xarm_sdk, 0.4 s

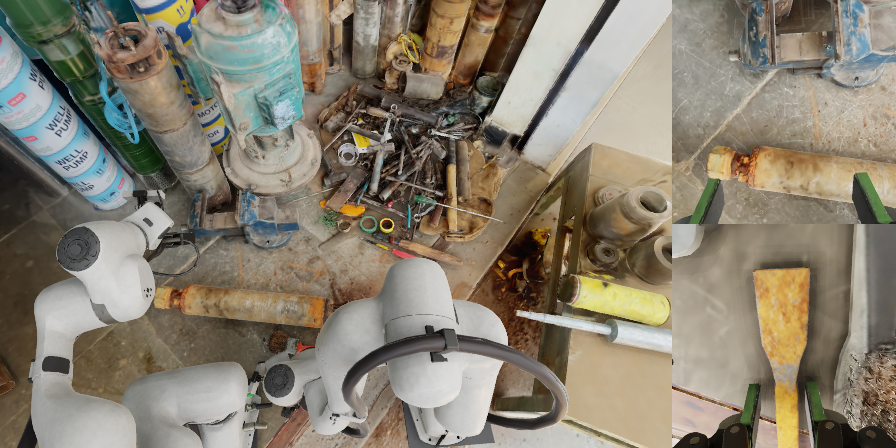R 9 105 17, -1 0 -100, 94 -33 -1, 30. L 351 365 403, 48 0 -87, 0 -100 -1, 85. Camera -85 -25 1213, 48 -2 -88, -8 -100 -2
right.set_servo_cartesian([9.5, 104.8, 16.8, -179.7, 0.0, 70.5])
right.set_gripper_position(301)
left.set_servo_cartesian([350.8, 364.7, 402.8, -179.6, -29.0, -0.4])
left.set_gripper_position(849)

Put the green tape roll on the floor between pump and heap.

right.set_servo_cartesian([10.2, 104.2, 19.6, -179.9, -0.2, 70.5])
right.set_gripper_position(296)
